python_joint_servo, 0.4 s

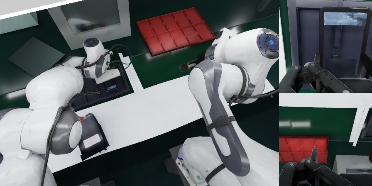R joints -22 -62 7 -159 18 124 -26, 350 -359 393, 47 0 -88, 0 100 0, 88. L joints -24 36 -3 -99 -1 136 -30, 599 -3 69, 0 -5 -100, -5 100 -5, 76. Camera 65 -22 957, 38 -14 -91, -34 -94 0
right.servo_j([-0.387, -1.083, 0.125, -2.784, 0.322, 2.160, -0.445])
right.gripper.move(0.088)
left.servo_j([-0.420, 0.627, -0.048, -1.731, -0.017, 2.373, -0.519])
left.gripper.move(0.076)

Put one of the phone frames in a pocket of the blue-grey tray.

left.servo_j([-0.496, 0.716, -0.025, -1.607, 0.033, 2.320, -0.585])
left.gripper.move(0.050)
